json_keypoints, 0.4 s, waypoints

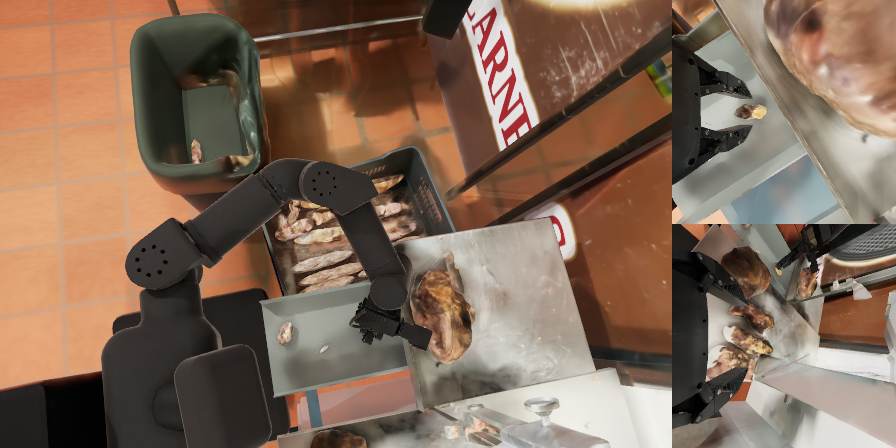R 266 -442 148, 76 30 -58, 37 -93 1, 108. L 401 63 -62, 9 -5 -99, -53 -85 0, 52. Camera 194 59 1148, 13 23 -96, 98 -18 9
{"right": {"points": [174.9, -478.4, 216.8, 242.1, -382.9, 147.1, 290.0, -501.6, 148.1]}, "left": {"points": [390.1, 69.8, 57.3, 381.8, 32.5, -62.1, 420.1, 94.0, -62.0]}}

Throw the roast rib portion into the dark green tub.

{"left": {"points": [391.8, 69.1, 50.6, 383.5, 31.9, -68.8, 421.5, 93.2, -68.8]}}
